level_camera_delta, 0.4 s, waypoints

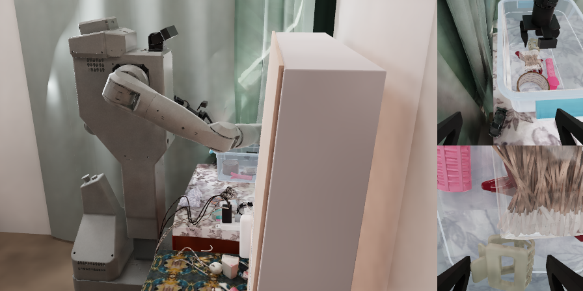R 234 839 1907, 1 100 0, 15 -1 99, 69. L -46 647 2055, 83 53 -16, -20 1 -98, 89. Camera 873, 0 34 94, 100 0 0

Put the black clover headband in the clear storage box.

R496392494500512500501 L500500500500500500499
